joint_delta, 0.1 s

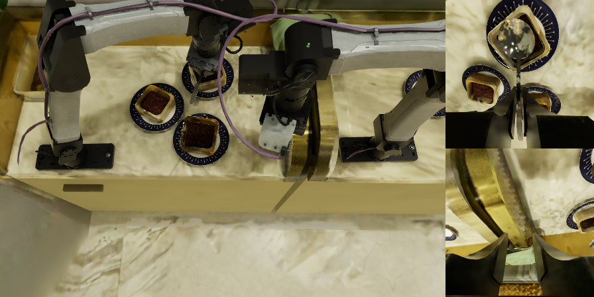R joints 87 94 88 -86 0 -74, 50 -134 177, 1 -4 -100, 32 95 -3, 39. L joints -66 115 102 -69 -18 -44, 186 54 121, 34 1 -94, -33 -93 -13, 8. Camera -287 16 830, 35 -1 -94, -2 -100 0

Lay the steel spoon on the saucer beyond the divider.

R526574564506537493501 L468576572452463437492
